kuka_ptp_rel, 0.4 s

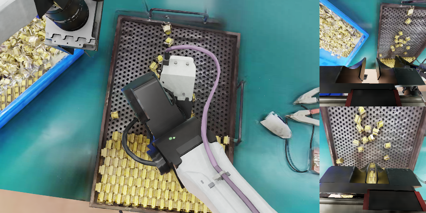R joints 51 124 90 -27 19 34, 340 50 31, 54 14 -83, 22 -97 -2, 16. L joints -12 113 104 -67 -5 -21, 392 234 144, 24 5 -97, 17 -98 -1, 33. Camera 154 8 751, 28 9 -96, 31 -95 0

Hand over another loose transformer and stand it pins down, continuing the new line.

R: PTP_REL {A1 0.18, A2 -0.51, A3 -0.03, A4 0.51, A5 -0.01, A6 -0.22}
R: GRIP(0.0)
L: GRIP(33.8)
